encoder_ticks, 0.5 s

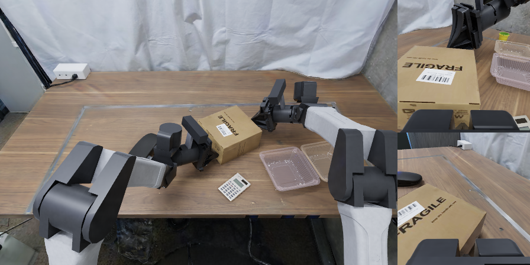R joints -4 143 116 -16 -58 -42, 599 -159 60, 44 82 -35, 89 -45 6, 0. L joints -20 124 67 37 38 10, 471 -26 40, 48 -83 -27, -86 -51 4, 0. Camera 9 21 638, 69 1 -73, 0 -100 -1
2006,3669,3365,1868,1384,1574,0,1823,3460,2815,2465,2482,2166,0

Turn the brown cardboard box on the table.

2029,3676,3378,1825,1353,1565,0,1801,3404,2741,2529,2447,2154,0
